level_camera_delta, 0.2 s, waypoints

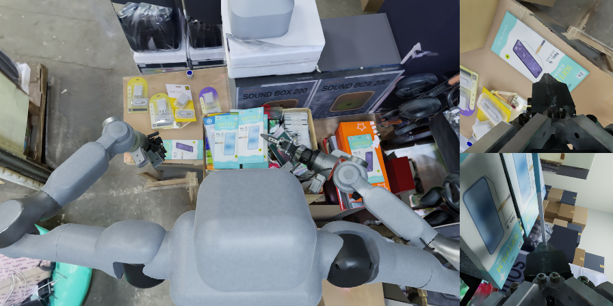R 103 985 391, -81 24 53, -36 -92 -13, 3. L -248 1179 404, 30 94 17, -81 34 -47, 0. Camera 1316, 0 95 32, 100 0 0

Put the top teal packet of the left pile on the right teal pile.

R506512500500500500497 L500500500500500500500
